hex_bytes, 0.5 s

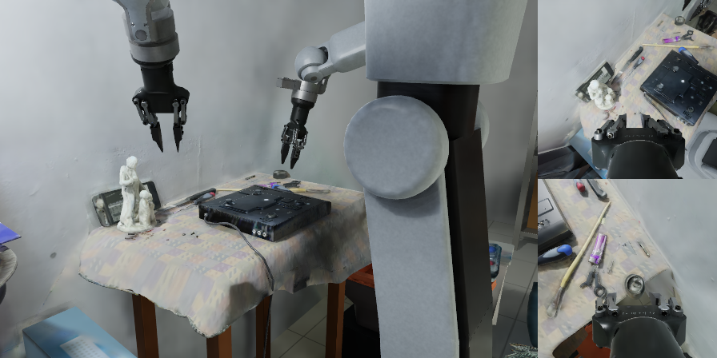R 54 309 1254, -24 97 -9, -37 0 93, 62. L -183 162 789, -1 91 42, 100 0 3, 28. Camera 352, 0 27 96, 100 0 0

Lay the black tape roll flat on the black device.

7CE80F80980580080662E800800800800800800B90
